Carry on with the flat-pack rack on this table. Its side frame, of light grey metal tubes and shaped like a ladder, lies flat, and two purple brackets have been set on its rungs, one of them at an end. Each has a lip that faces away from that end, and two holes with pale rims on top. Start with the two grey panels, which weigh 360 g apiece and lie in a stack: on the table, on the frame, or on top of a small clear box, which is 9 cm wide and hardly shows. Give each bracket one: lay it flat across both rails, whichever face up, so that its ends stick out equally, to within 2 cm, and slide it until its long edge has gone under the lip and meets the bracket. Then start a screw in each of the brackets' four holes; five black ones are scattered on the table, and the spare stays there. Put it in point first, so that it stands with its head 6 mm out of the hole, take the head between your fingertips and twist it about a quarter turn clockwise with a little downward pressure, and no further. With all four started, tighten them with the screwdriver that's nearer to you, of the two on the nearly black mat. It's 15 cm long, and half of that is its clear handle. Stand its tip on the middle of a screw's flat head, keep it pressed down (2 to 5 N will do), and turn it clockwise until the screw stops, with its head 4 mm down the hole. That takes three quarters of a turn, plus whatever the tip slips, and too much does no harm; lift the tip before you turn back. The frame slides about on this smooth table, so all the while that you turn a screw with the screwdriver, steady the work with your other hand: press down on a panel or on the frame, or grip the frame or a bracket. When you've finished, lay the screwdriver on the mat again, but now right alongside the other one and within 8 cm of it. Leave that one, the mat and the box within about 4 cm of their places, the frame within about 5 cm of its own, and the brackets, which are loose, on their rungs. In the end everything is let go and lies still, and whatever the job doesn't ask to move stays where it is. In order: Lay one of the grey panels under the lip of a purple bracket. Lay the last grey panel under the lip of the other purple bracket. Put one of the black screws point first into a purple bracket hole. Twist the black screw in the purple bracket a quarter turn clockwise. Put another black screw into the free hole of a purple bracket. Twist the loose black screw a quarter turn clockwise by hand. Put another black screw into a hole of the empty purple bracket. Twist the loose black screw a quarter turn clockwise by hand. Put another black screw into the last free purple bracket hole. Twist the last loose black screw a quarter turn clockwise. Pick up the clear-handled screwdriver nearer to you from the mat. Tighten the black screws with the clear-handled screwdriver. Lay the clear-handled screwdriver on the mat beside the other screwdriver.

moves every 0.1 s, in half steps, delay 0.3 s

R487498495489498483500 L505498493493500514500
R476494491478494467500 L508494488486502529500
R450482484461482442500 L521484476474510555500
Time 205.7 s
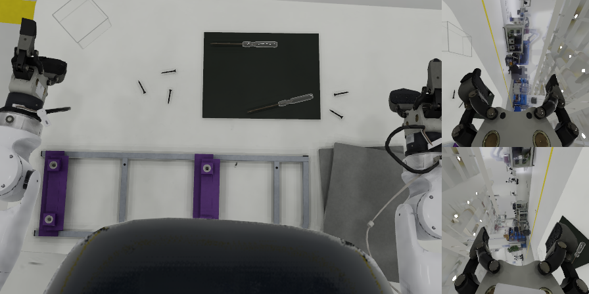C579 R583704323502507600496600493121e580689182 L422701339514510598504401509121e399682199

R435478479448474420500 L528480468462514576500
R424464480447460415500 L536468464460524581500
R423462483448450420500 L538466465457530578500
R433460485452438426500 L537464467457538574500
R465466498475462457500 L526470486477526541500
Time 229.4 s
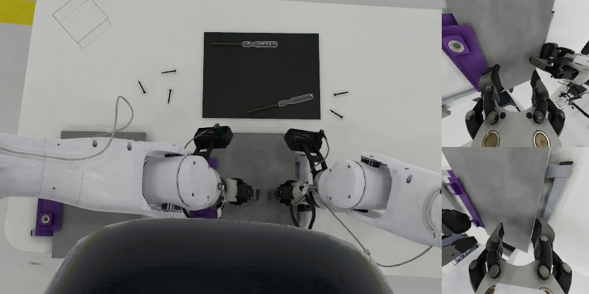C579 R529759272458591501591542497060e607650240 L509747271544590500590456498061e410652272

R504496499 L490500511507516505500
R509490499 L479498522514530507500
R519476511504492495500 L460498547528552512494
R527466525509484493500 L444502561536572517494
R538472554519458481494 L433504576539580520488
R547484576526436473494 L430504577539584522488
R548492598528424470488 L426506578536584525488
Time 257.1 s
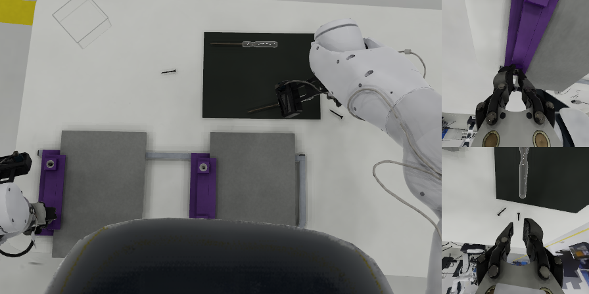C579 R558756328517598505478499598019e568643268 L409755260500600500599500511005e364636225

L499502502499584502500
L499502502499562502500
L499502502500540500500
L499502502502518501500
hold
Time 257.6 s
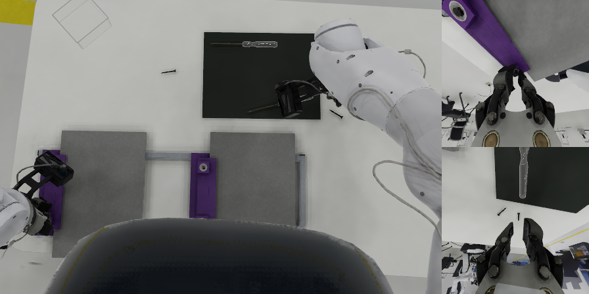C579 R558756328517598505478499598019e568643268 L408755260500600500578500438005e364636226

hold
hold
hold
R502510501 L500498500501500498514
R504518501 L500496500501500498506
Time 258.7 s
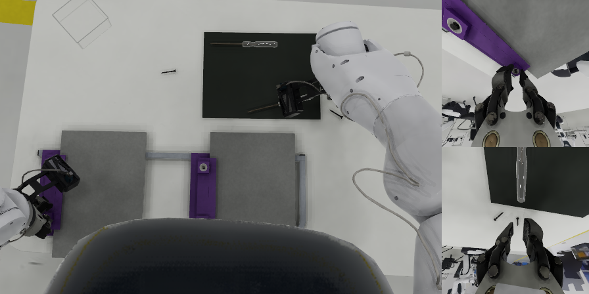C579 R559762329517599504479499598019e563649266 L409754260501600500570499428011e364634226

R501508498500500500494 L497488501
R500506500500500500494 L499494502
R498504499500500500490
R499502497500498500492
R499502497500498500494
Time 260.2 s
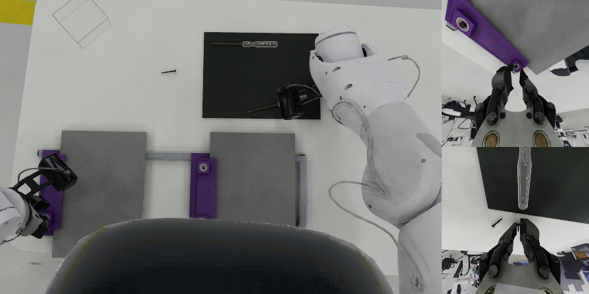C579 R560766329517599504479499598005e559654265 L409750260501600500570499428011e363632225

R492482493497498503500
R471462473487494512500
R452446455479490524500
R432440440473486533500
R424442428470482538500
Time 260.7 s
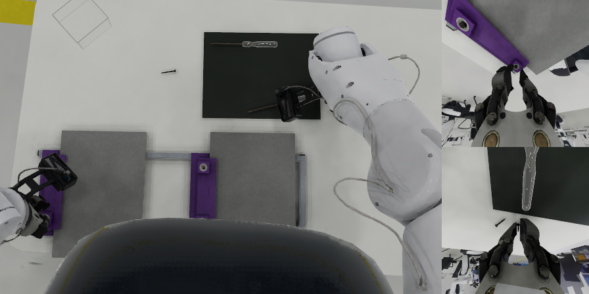C579 R558764326515599501477502597005e561650266 L409750260501600500570499428011e363632225

R417450424469482540500e510454508
R417454424471484541500e498466506
R426462423473482539500
R423470424475484540500
R419476423476486543500
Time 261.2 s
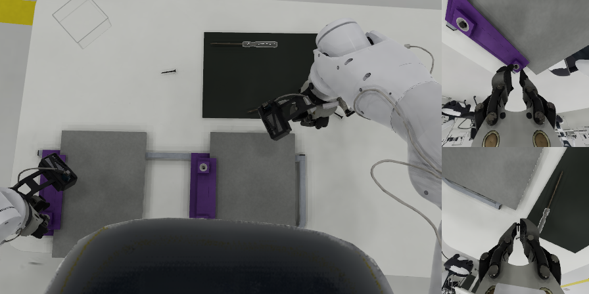C579 R537751308483595475460517590005e567638269 L409750260501600500570499428011e363632225

R413478416475486546500e480516502
R413484412476486549500e475528500
R417492411477484547500
R416500413478490550500
R416508415480492550500
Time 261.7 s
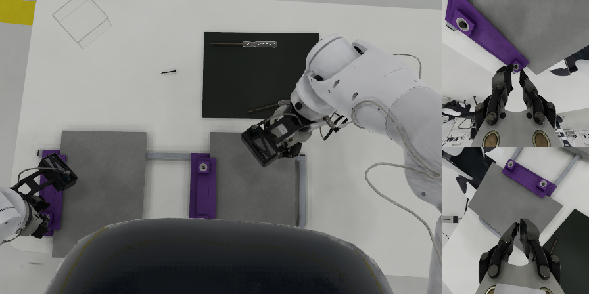C579 R515743287452573451441515579005e566639269 L409750260501600500570499428011e363632225

R436510435485494537500
R453512454489496524500
R475506481495500513500
R492504493
hold
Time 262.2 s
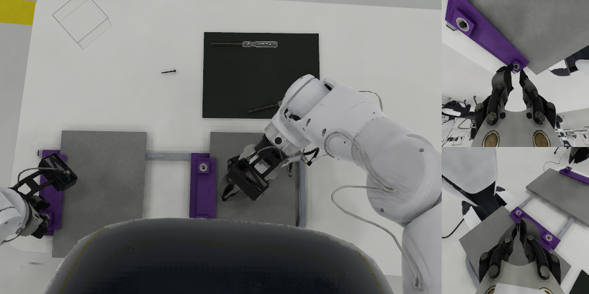C579 R497743267435541436431502572005e560653265 L409750260501600500570499428011e363632225

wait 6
R492502493
R484502486
R470504470
R462504463
R465506466
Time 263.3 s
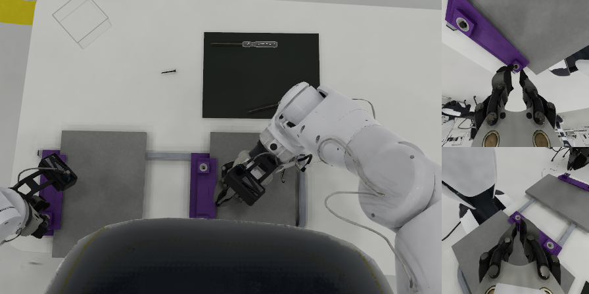C579 R494744265433538436431500572005e558657263 L409750260501600500570499428011e363632225

R471508473
R481516481
R489518488
R497518497
R501514498
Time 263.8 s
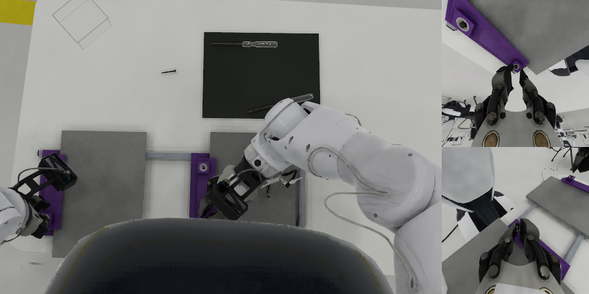C579 R487746258433537436431500573005e558657263 L409750260501600500570499428011e363632225

R501508498
R499506497
R499502497501498498514
R501500498501498498512
R501500498517494495508
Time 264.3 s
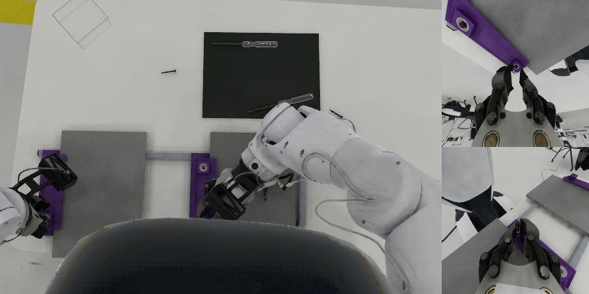C579 R486749258432537436431500573005e556660262 L409750260501600500570499428011e363632225

R501502498533488491500
R501492503560476485500
R502492505582466478500e533382537
R499480502583454474500e500388530
R496480499580448471500
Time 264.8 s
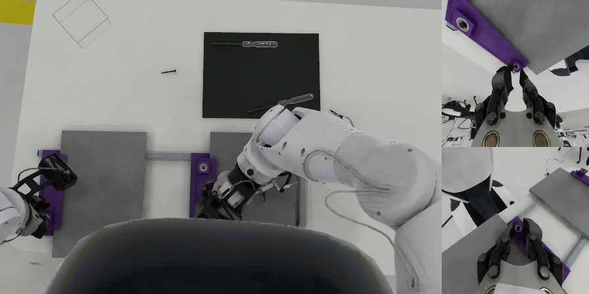C579 R486752257440554441426491567016e557653265 L409750260501600500570499428011e363632225

R495486496575442463500
R497490490569438456500
R493492491549450464500
R491492488530464475500e438502491
R497496497515482486500e478510496
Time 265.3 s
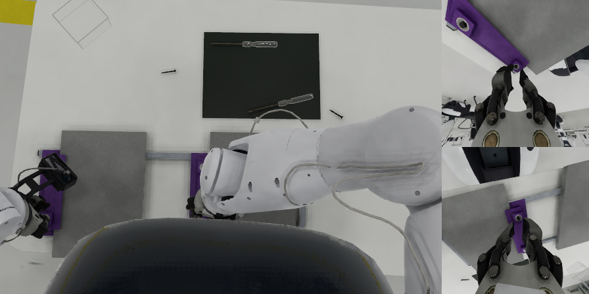C579 R488752260482597482402485516016e551630271 L409750260501600500570499428011e363632225

R493500489
R499500496
hold
hold
R499502497
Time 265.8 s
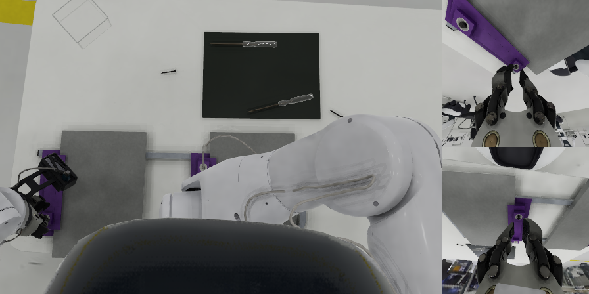C579 R488751259500600500400500494016e539628270 L409750260501600500570499428011e363632225

R499506497
R499514497
R501520498
R501518498e511526500
R500512500e513522500
R500508500499502502494
R501504503500500500494
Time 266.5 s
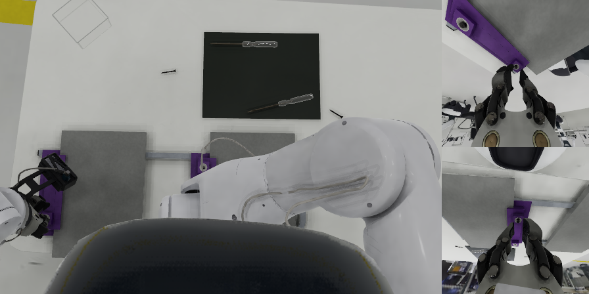C579 R487753258500600500400500493016e538630270 L409750260501600500570499428011e363632225

R501504503500500500492
R501504503500500500493
R502502501500516500495
R502502501500530500495
R502502501500556500500
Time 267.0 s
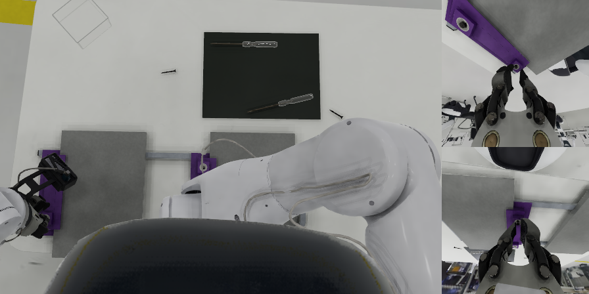C579 R487755258500600500400500493006e540633270 L409750260501600500570499428011e363632225

R502504501500578500500
R503504499500586500504
R501504498499588502500e544552490
R501504498497588501500e545554488
R501504498497590501500
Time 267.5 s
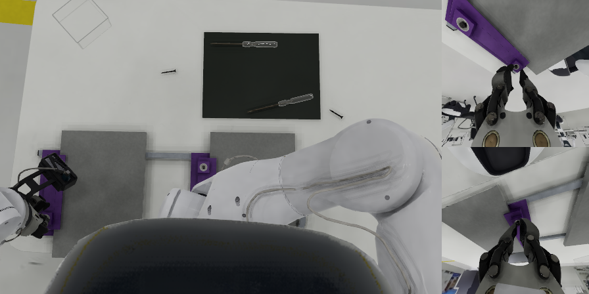C579 R487755258500600501408500540005e545639269 L409750260501600500570499428011e363632225

R501504498498588499500
R501504498497586501500
R501504498499564502500
R503502497500542500500
R501502496500520500500
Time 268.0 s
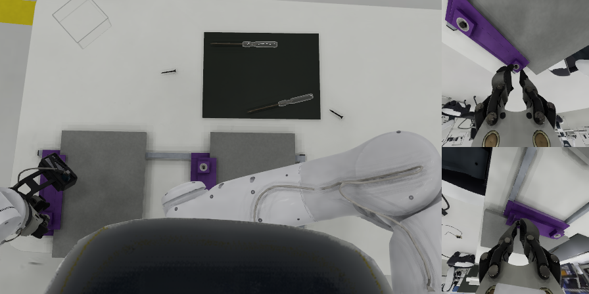C579 R487755259500600501467499594005e553650267 L409750260501600500570499428011e363632225

R501502496
hold
hold
hold
hold
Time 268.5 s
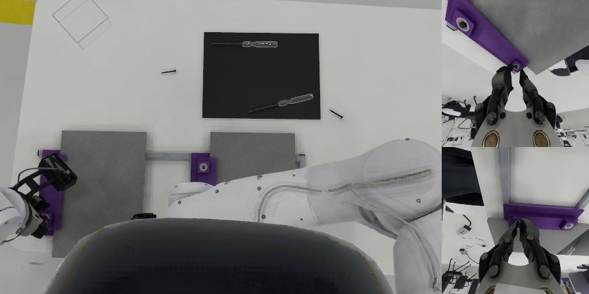C579 R487755259500600501493499600005e556654265 L409750260501600500570499428011e363632225

hold
R503500499498500499514
R503498499498500499506
R502492501
R501488503
R503482510502498501500
R506478513502494501500
R537478534504466501500
R565478557505440504500
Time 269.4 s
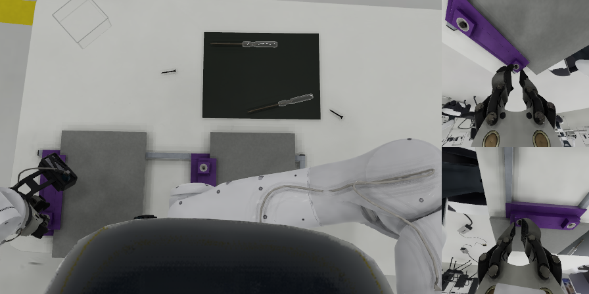C579 R488755258500600500492500600011e557653265 L409750260501600500570499428011e363632225

R597486579508426503508
R611492588510416501508
R618496591511414500505
R617498588511416500500e567442490
R618500586511418498500e553442489
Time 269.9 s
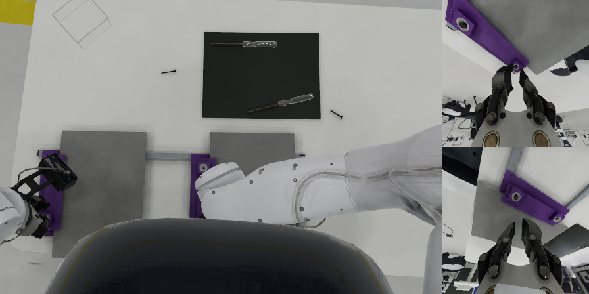C579 R500751267495600501445497584015e567642268 L409750260501600500570499428011e363632225

R620502587511416498500
R625502591514412496500
R630502595517408495500
R630502593515410493500
R623504590515412493500
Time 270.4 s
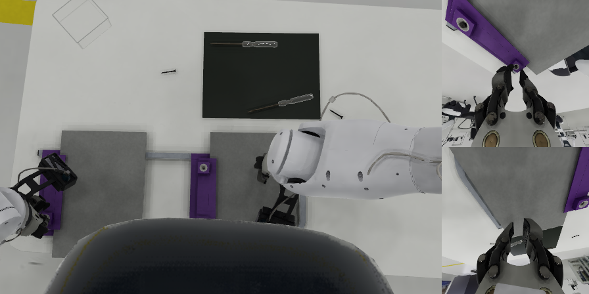C579 R525752285490599504403489520018e579628267 L409750260501600500570499428011e363632225

R617506590519414494500
R615510588519414494500
R589510568515434495500
R564508548510456495500
R529504527505478498500
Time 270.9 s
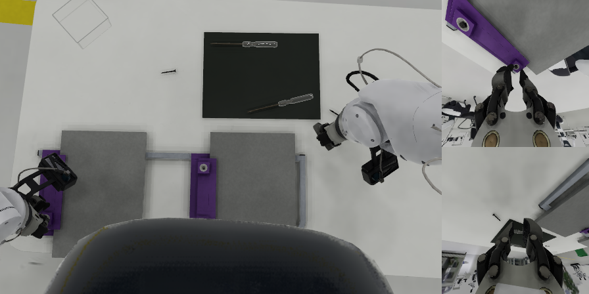C579 R555755305486599508422493438018e578621267 L409750260501600500570499428011e363632225

R510500514503494497500
R497496508
R497496508
R499496508
R499496508
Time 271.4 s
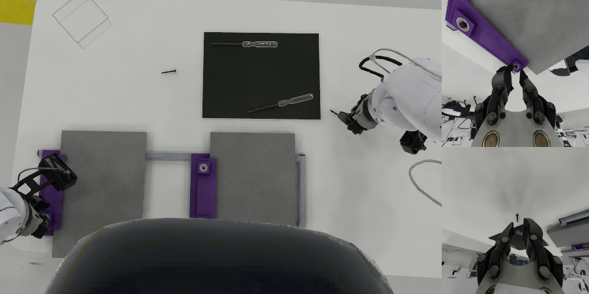C579 R566757313486599509442499418018e578625267 L409750260501600500570499428011e363632225

R500496506
R501496504
R501496504
hold
hold
hold
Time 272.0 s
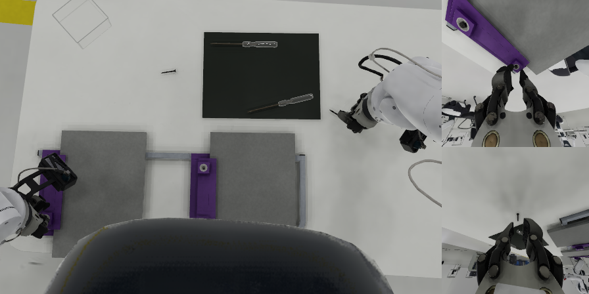C579 R566756313486599509443500418018e577626267 L409750260501600500570499428011e363632225

R497510501
R497518501
R494536500
R491546501e466544507
R488542498e463538508
R495532496
R497520497
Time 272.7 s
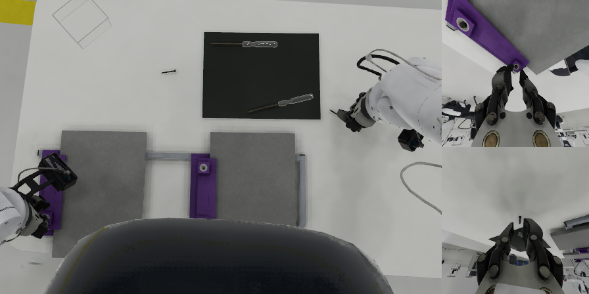C579 R566760315486598510442500418018e576629268 L409750260501600500570499428011e363632225

R499514497
R499510497499500502494
R497506497499500502494e482506502
R499504496500500500491e483502505
R501504496499498497492
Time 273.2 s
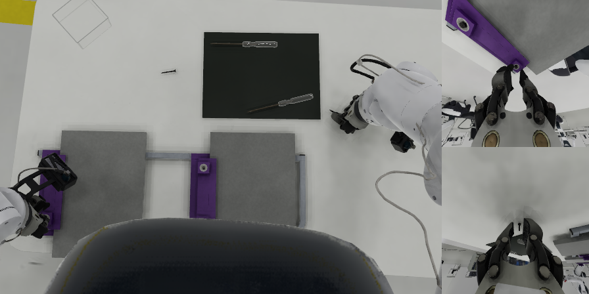C579 R565766315486599510443500418017e571635268 L409750260501600500570499428011e363632225

R499502496498500499494
R499502497498500499495
R499502497499500502495
hold
R501502498500500500504
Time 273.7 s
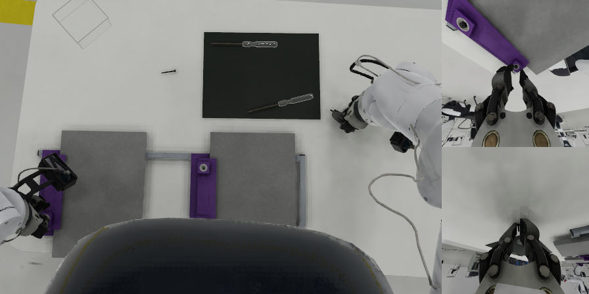C579 R565766315486599510443500418005e569635269 L409750260501600500570499428011e363632225

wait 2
R497492497497504501500
R492482493496510505500
R464458487491536520500
R440440483484562533500
R425438478475574540500
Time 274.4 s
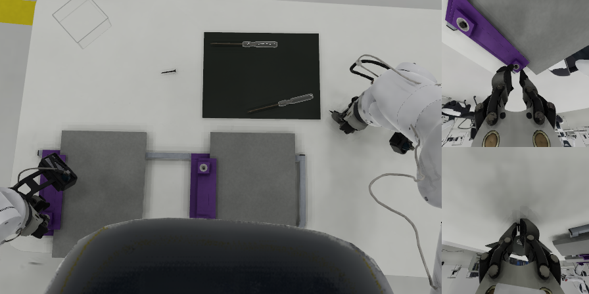C579 R564766314485598509441498419005e570634269 L409750260501600500570499428011e363632225

R418442473470578542500
R416450472464578542500
R413454471457578542500
R413460471449576541500
R409466463442572543500
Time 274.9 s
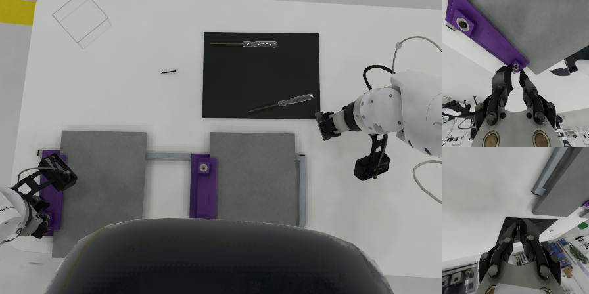C579 R546754306459591504412462471005e580627266 L409750260501600500570499428011e363632225

R411472464437568539500
R411476464433562540500
R412482467430556537500
R418490467427552533500
R418496469425546533500e493572483
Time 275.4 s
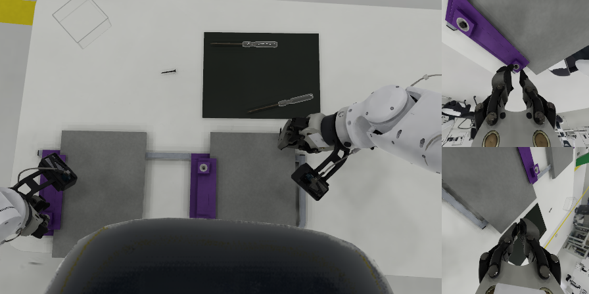C579 R523744297429571498440441554005e588633261 L409750260501600500570499428011e363632225

R420504467420542533500e483582481
R438508476438530525500
R454510481458518517500
R476504496480510508500
R492502499
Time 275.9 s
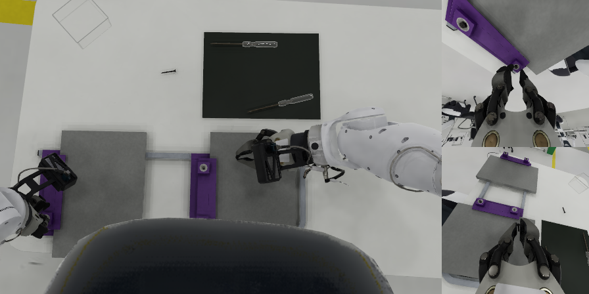C579 R503742289410543493487488598005e588648258 L409750260501600500570499428011e363632225

R499498504
R499498504
R500498506
R500498506
R499498504
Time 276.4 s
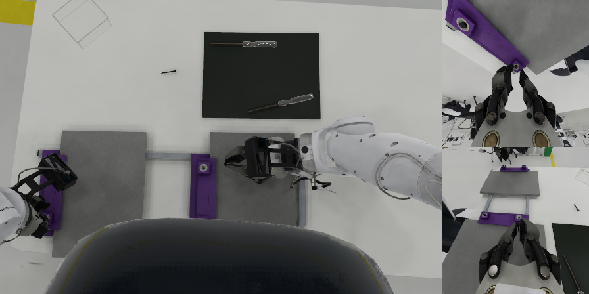C579 R498744287408537493493501600005e585654257 L409750260501600500570499428011e363632225

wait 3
R489500500
R479502499
R459504496
R444508491
R448512492
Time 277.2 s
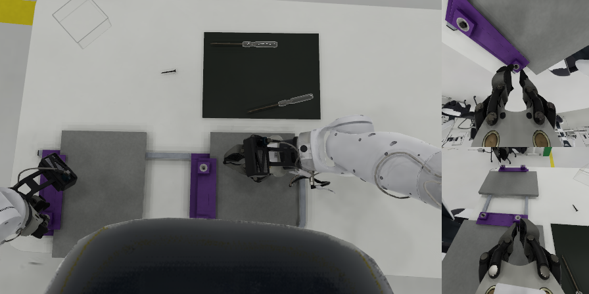C579 R497743288408538494494500600005e584654257 L409750260501600500570499428011e363632225

R458516492
R479520495
R491522497
R498520499
R499514496
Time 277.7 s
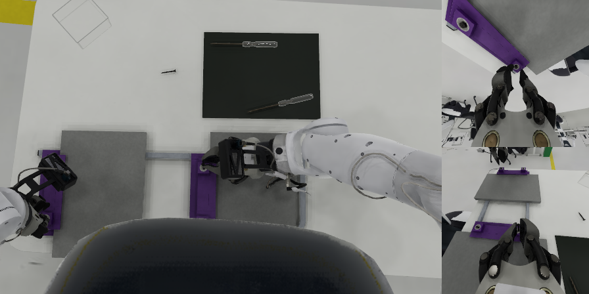C579 R486746287407537494493500600005e578657258 L409750260501600500570499428011e363632225

R501510496
R501508496
R501504496500498500514
R501502496500498500512
R503504497502500477508
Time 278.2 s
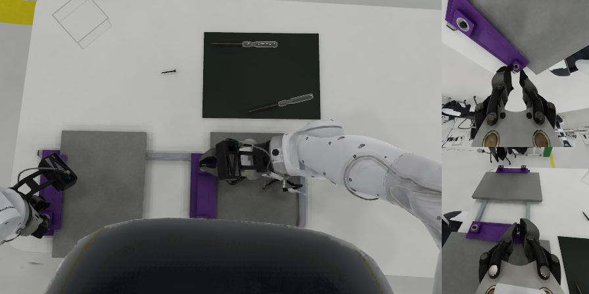C579 R486749287407537494494500600005e576659258 L409750260501600500570499428011e363632225

R503506497503500456500
R499494502504498442500
R502492501504498448500
R494486500506496443500e477444528
R501494498505498451500e474462520
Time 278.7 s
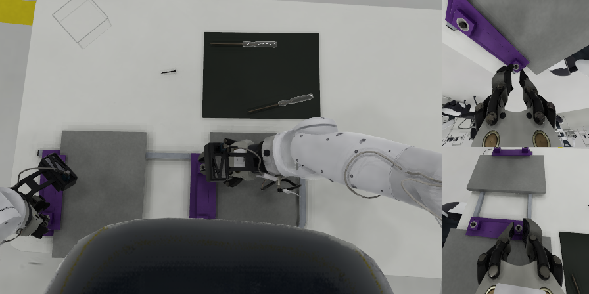C579 R486752287418558495494501600016e577653261 L409750260501600500570499428011e363632225

R485484499506496443500
R498494499505498451500
R482486498507494439500
R502498501506498430500
R478490501507494445500
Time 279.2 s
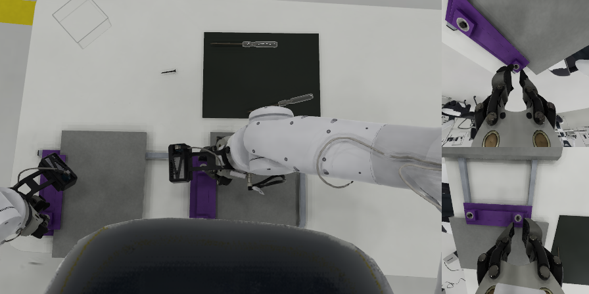C579 R489752287459591497495501600016e569641267 L409750260501600500570499428011e363632225

R487496502503496473500
R489500500502498494500e486510497
Re505510498
hold
hold
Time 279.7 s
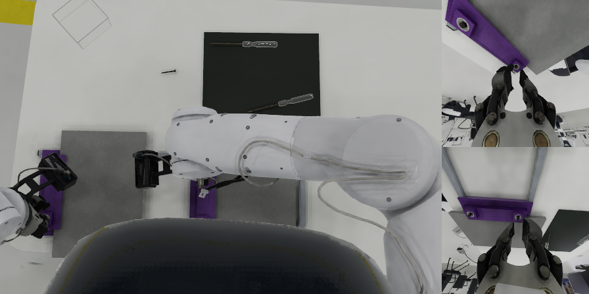C579 R488751287500600500493500600016e547637270 L409750260501600500570499428011e363632225

hold
R500504500
R500508500
R500514500
R500520500
R499518497
R499512496
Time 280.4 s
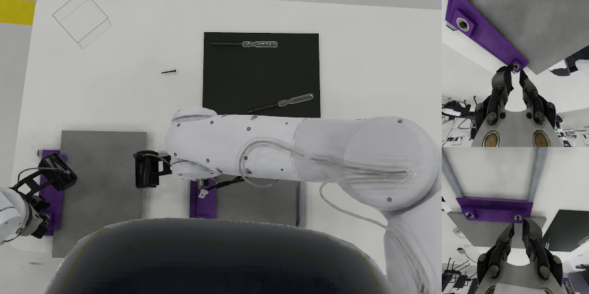C579 R488752287500600500494500600016e548639270 L409750260501600500570499428011e363632225

R499506497500498500494
R501504498500498500494e505512498
R501504498500498500492e507514498
R499504496497500501493
R499502497498516499495
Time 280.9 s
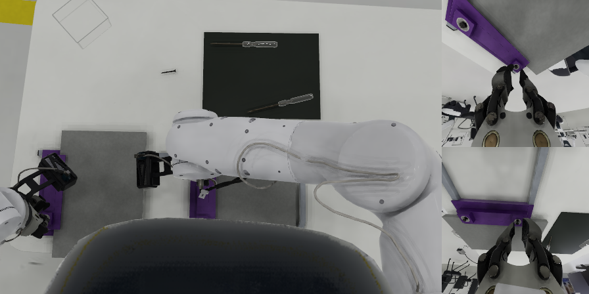C579 R488755287500600501493499600013e547641269 L409750260501600500570499428011e363632225

R500502500500532500495
R500502500500556500500
R500502500500578500500
R499502497499586502504
R499502497499586502500
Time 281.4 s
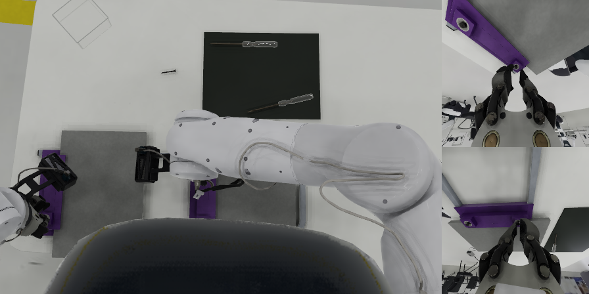C579 R488755287500600501511499599005e548644268 L409750260501600500570499428011e363632225

R499502497497586501500
R499504497497588501500e523550478
R499504497499586502500e524556475
R499504497499586504500
R499504497499564502500
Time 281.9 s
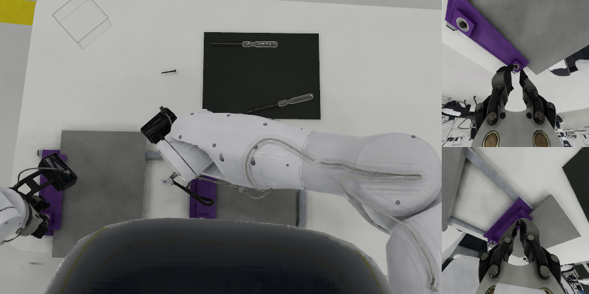C579 R488755287501600501579499561005e552652266 L409750260501600500570499428011e363632225

R497504497499542502500
R501502498500518500500
R504500499e489474513
R504500499
hold
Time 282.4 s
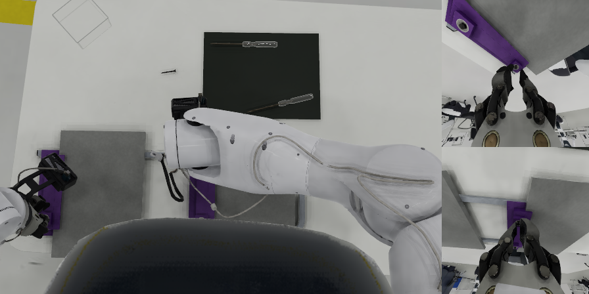C579 R488756287499600500600501507005e555657264 L409750260501600500570499428011e363632225

hold
hold
R503498499501498498514
R501496498501500498506
R498492499
R497488501
